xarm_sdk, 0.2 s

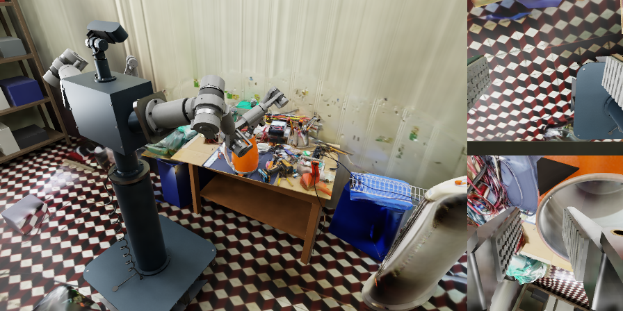R 578 -199 229, 20 48 -85, -91 -23 -34, 32. L 383 424 245, 2 0 -100, -3 -100 0, 81. Camera -555 -860 910, 70 47 -54, 56 -83 0
right.set_servo_cartesian([578.1, -199.4, 228.6, -158.1, 23.3, -67.1])
right.set_gripper_position(335)
left.set_servo_cartesian([383.3, 424.4, 244.7, 179.8, -1.3, -1.5])
left.set_gripper_position(850)

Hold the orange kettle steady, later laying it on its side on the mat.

right.set_servo_cartesian([577.4, -194.6, 225.1, -158.2, 23.7, -66.9])
right.set_gripper_position(353)
left.set_servo_cartesian([383.4, 424.4, 244.8, 179.8, -1.4, -1.5])
